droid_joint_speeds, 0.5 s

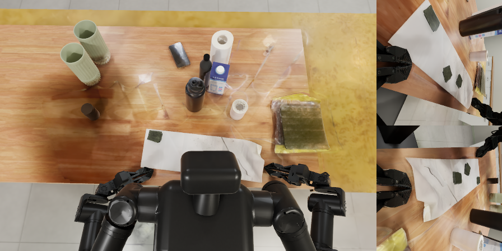R joints 48 -26 -34 -107 -8 -16 79, 177 -326 12, 30 75 -59, 93 -37 1, 0. L joints 65 23 26 -122 6 -14 -55, 150 233 11, 43 -72 -54, -86 -51 0, 0. Camera 6 41 1210, 30 1 -95, 2 -100 -1

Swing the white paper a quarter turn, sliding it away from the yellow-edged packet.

[0.01, 0.00, 0.05, -0.03, 0.02, -0.06, 0.03, 1.00, -0.06, 0.00, 0.02, 0.04, 0.07, 0.05, 0.02, 1.00]
